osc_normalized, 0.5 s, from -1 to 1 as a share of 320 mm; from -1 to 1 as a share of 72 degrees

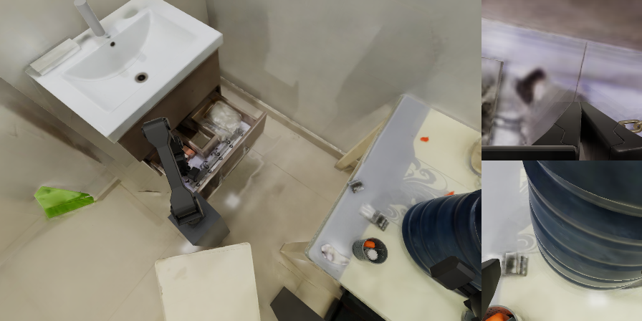R 353 -306 645, 74 2 -67, 2 -100 0, 86. L 94 574 102, -22 -10 -97, -30 95 -3, 0. Camera 36 108 1196, 27 26 -93, 69 -73 0

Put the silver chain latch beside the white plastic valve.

[0.000, 0.000, 0.000, 0.000, 0.000, 0.000, -0.99, 0.045, 0.027, 0.000, 0.026, -0.015, 0.098, 1.00]
